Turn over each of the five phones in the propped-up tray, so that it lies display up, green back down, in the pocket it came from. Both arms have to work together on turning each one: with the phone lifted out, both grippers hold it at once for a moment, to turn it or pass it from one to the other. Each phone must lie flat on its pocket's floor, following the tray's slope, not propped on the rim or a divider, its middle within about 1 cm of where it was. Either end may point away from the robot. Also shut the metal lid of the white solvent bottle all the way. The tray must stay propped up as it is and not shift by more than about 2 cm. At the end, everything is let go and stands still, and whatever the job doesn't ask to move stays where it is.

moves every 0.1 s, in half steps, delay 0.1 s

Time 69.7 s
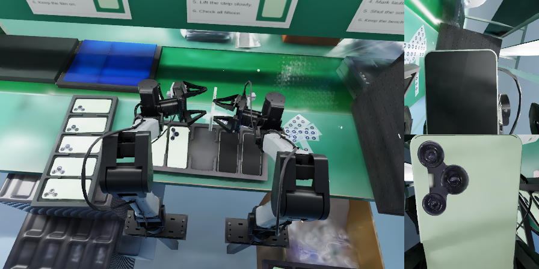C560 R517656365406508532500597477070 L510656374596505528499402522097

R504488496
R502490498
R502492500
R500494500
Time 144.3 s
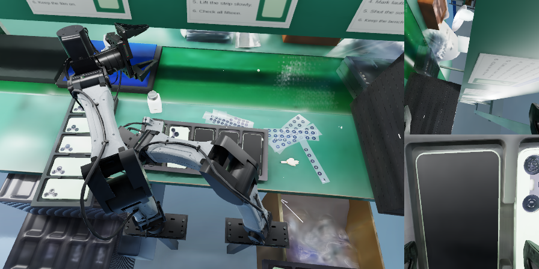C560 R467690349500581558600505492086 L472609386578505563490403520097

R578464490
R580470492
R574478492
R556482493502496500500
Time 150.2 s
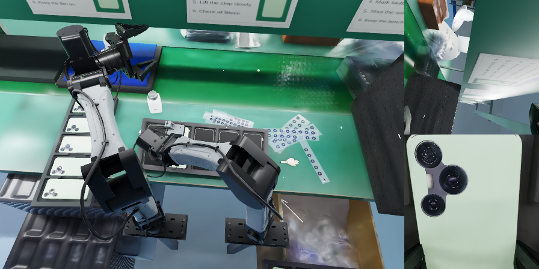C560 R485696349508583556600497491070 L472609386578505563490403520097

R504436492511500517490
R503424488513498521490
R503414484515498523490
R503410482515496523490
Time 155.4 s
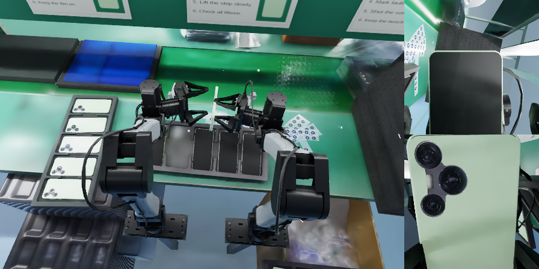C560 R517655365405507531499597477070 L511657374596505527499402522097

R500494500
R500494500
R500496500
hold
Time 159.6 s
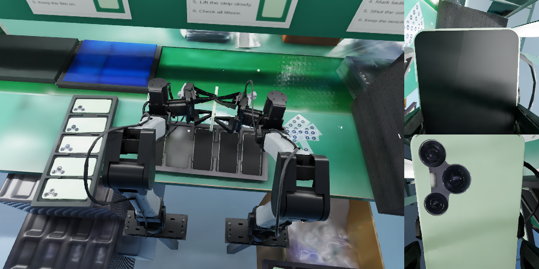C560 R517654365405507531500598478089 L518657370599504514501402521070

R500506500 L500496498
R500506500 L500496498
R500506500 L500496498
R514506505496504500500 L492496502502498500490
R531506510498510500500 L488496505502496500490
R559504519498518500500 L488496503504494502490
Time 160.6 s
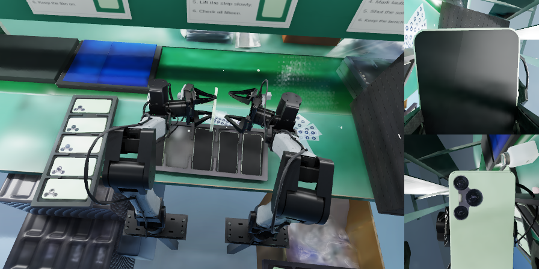C560 R530654369410507544497597478098 L518658371599505516502402521070

R536504508500512500500 L476496493523468517490
R520504503 L472500495529464520490
R508504502 L466506496533460524490
R506504500 L462510496534460528490
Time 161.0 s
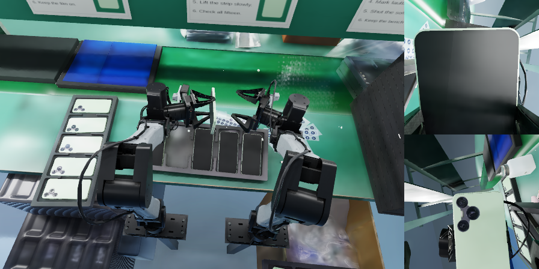C560 R535654370413507549495597478098 L516657368595510529507401513070

R506504500 L458514494534460530490
R506504500 L456514494534460534490
R504504500 L454518494532462536490
R502504500 L454518494532464536490
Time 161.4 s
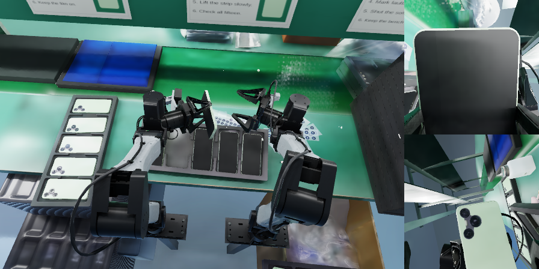C560 R535654370413507549495598478098 L511658365587518546520402501070

R502506500 L454520492532466538490
R500506500 L451524489530466540490
R500506500 L451526487530468542490
R500506498 L451526487528470545490
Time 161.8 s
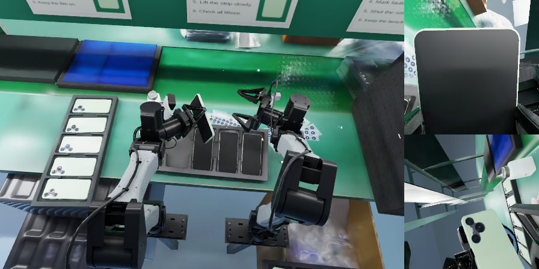C560 R535654371413507549495598479098 L505660363574525562537408492070

R500506498 L453528486527472547490
R500506498 L455530484525474549490
R500506498 L453532484523476551490
R500504500 L451534485521476551490
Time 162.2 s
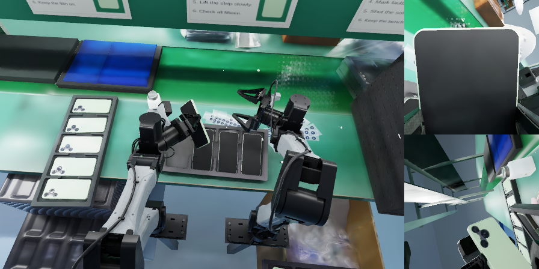C560 R535654370413507549495598479098 L499664359560531574557419488070

L453534484519478553490
L453536484517480553490
L453538486515484555490
L453540486511484557490
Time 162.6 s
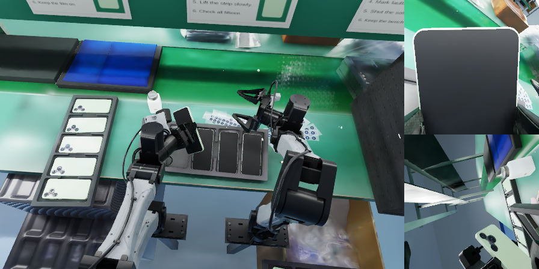C560 R535654370413507549495598479098 L494668355545537581576436487070

L459540488507488558490
L459538490505490558490
L462538492501492558490
L464540492499494558490
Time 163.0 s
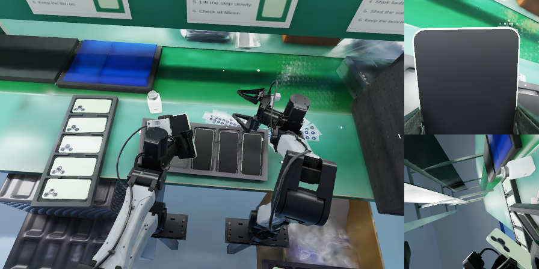C560 R535654370413507549495598479098 L490673353532546583590458488070

L466536494495496558490
L468532496493498558490
L472530499492498546490
L476522507494496534490
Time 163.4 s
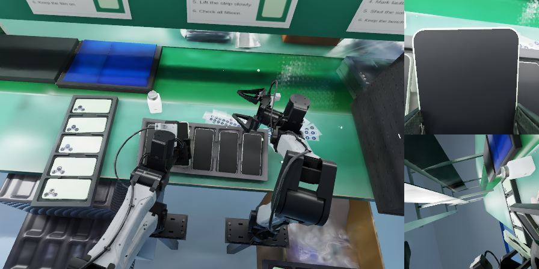C560 R535654370413507549495598479098 L487681350520558579598482488070

L480506509497496522490
L487504513495496516490
L491500517495496512490
L495494520496498508490
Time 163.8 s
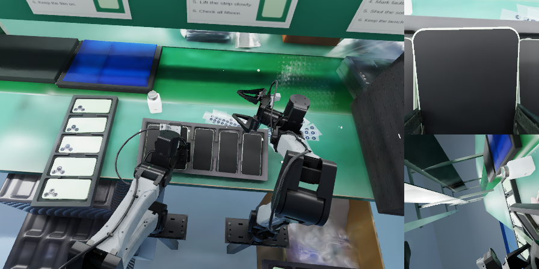C560 R535654370413507549495598478098 L485687350513566574599492489070

L495492520496498508490
L497492520498498506490
L497492522498498506490
L497494520496498506490
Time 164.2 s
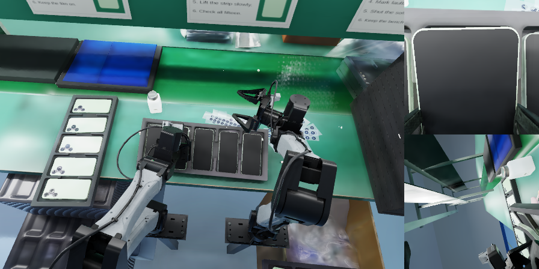C560 R535654370413507549495598478098 L486689351512571569599494489070

L497486520
L497480518504498504490
L497480514506498504490
L497482512506498504490
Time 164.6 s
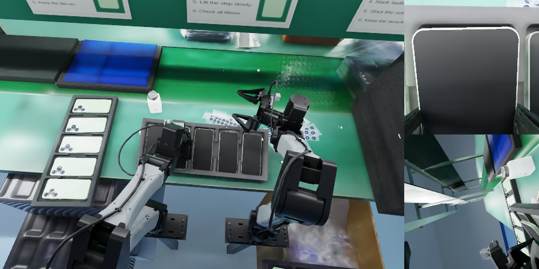C560 R535654370413507549495598478098 L486690352511573567599495489070

L495482512506496502490
L495482512506496502490
L495484510506496502490
L496488506
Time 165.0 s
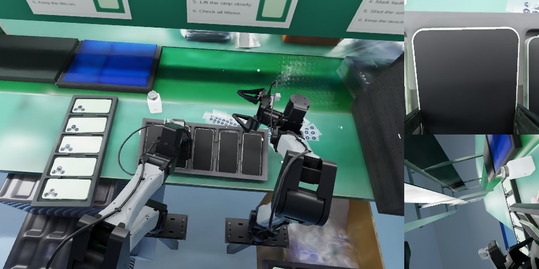C560 R535654370413507549495598478098 L486689353510573568599496489070

L496494504
L498494504
L500496502
hold
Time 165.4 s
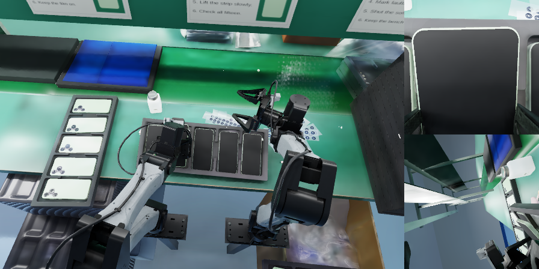C560 R535654370413507549495598478098 L485688354509572569599497491070

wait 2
L502508502496502502490
L504516504492502502490
L504520504490502505490
L504520502490502505490
L504518500490502503490
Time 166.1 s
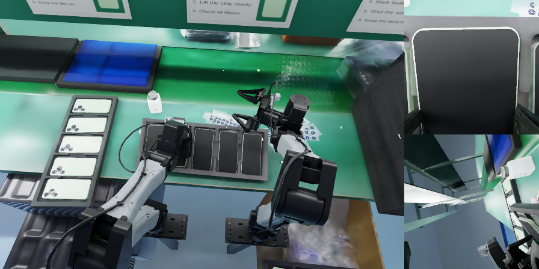C560 R535654370413507549495597478098 L485690354508574567600498491070

L502518500492502502490
L502518498492502502490
L502518496492502502490
L502516498492502502490
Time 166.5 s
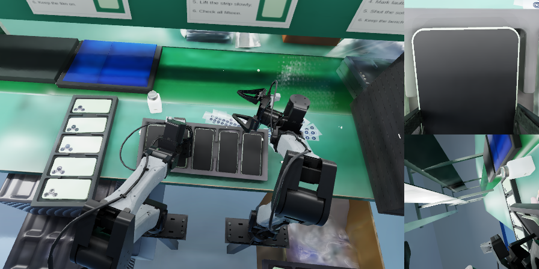C560 R535654370413507549495597478098 L486692355507576564600499491070

L502510498494502502490
L504508498
L502506496
L502508496
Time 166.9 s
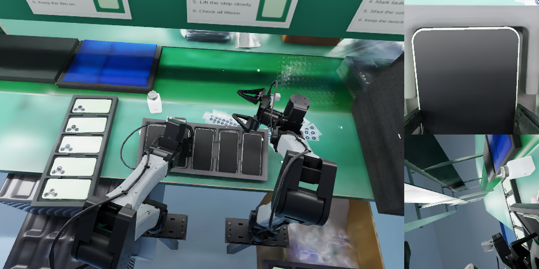C560 R535654370413507549495597478098 L486693355507577563600499491070

L502508496
L502508496
L502506496
L502504496
L502502496
hold
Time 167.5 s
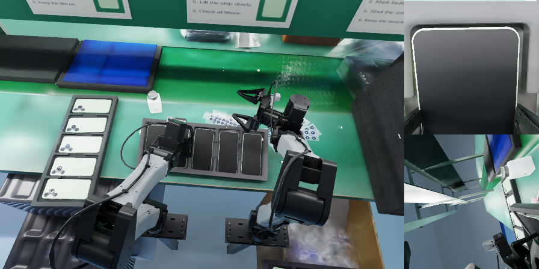C560 R535654370413507549495597478098 L486693355507578562600499490070

hold
hold
hold
L500500500500500500514
L500500500500500500513
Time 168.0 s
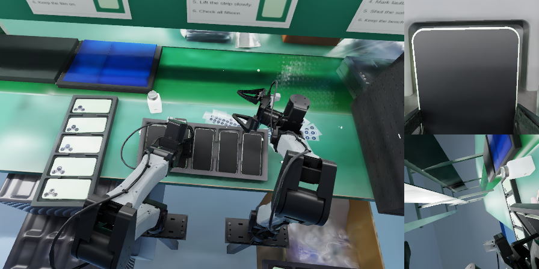C560 R535654370413507549495597478098 L486694354507578562600499490072

L500500500500500500508
L500506496
L500506496
L498506496
L498502496502500498500
L498496496
L498486494508500498500
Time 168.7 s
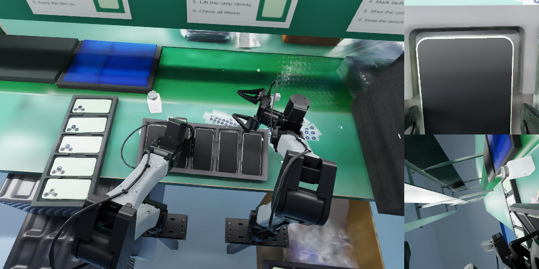C560 R535654370413507549495597478098 L486693355507577563599499490082

L498478494512500495500
L498474492514500495500
L495476490514500495500
L493478482502504500500
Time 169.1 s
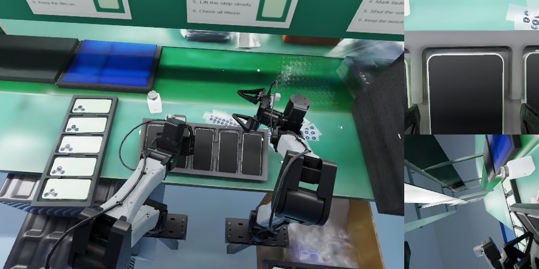C560 R535654370413507549495597478098 L486686356509571569599497490082

L491480474490508505500
L487464477484512507500
L485434489490512505500
L480424493492510504500
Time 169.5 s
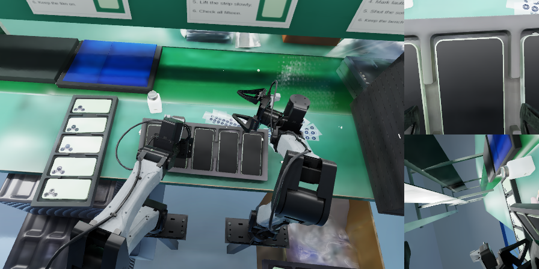C560 R535654370413507549495597478098 L484683351508577563599500487082

L476428493490508503500
L472432494490506501500
L468438496488504501500
L466442496488500499500
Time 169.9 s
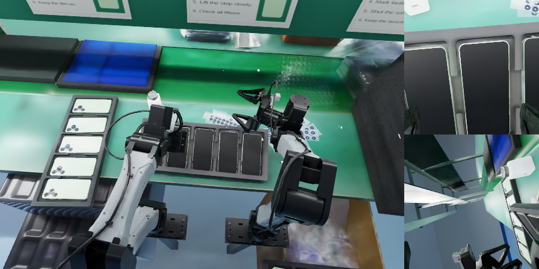C560 R535654370413507549495597478098 L479671348506582557599503485082

L464442498488498499500
L464442498490496497500
L462444498490494497500
L468454500492496494500
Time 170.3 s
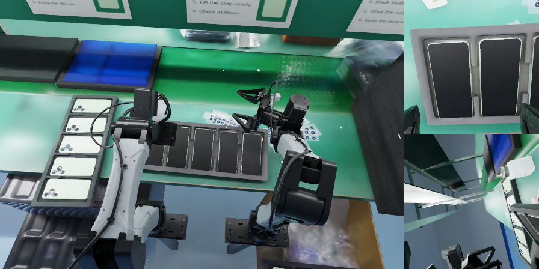C560 R535654370413507549495597478098 L471661347503587550599503489082

L472460501494496494500
L480472501496498494500
L486480501498498494500
L494490500
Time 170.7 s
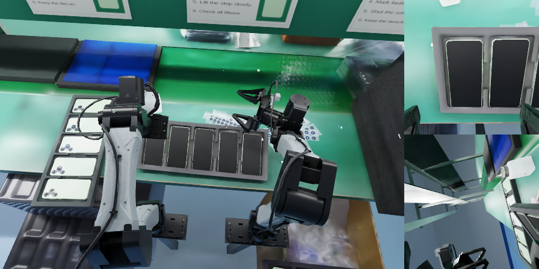C560 R535654370413507549495597478098 L466655347502588547600502493082

hold
hold
hold
hold
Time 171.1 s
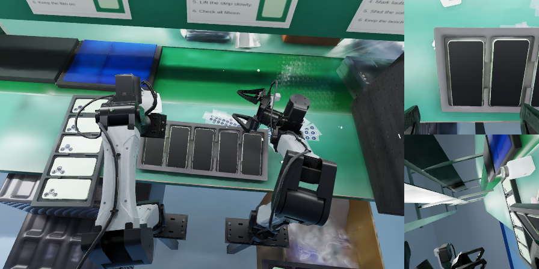C560 R535654370413507549495597478098 L466654347503589546600501493082

hold
hold
hold
hold
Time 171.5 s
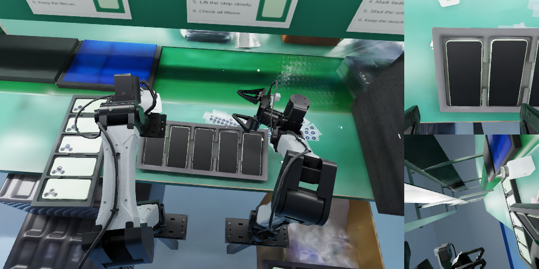C560 R535654370413507549495597478098 L466654347504589546600499493082

hold
hold
hold
hold
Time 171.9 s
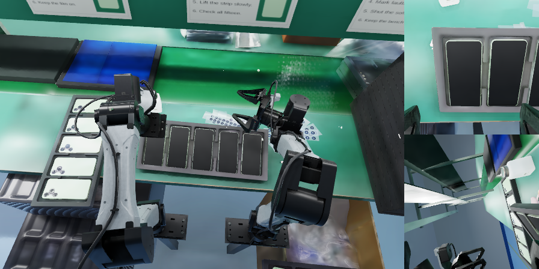C560 R535654370413507549495597478098 L466654347504589546600499493082

hold
hold
hold
hold
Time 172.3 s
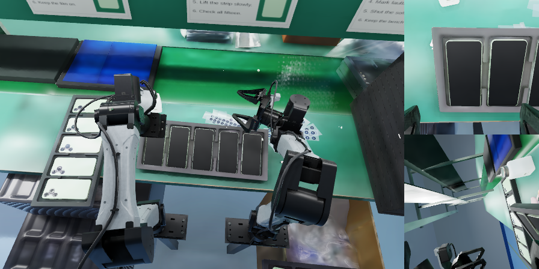C560 R535654370413507549495597478098 L466654347504589546600499493082

hold
hold
hold
hold
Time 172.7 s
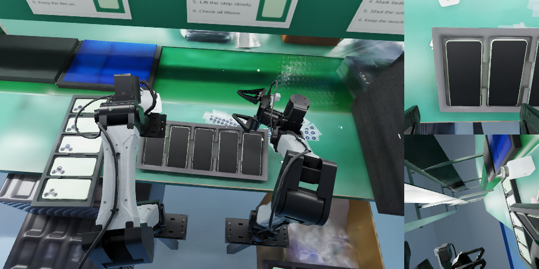C560 R535654370413507549495597478098 L466654347504589546600499493082

done
